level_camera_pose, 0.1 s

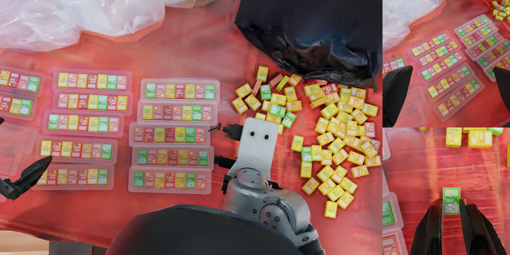R 93 769 117, 12 89 44, 97 0 -26, 14. L -225 618 119, 52 59 62, 79 -5 -61, 82. Camera 799, 0 98 22, 100 0 0
R523692279512589544597500474014 L444655280552559562579495439082

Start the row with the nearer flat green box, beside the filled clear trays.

R519692278513588546597499475000
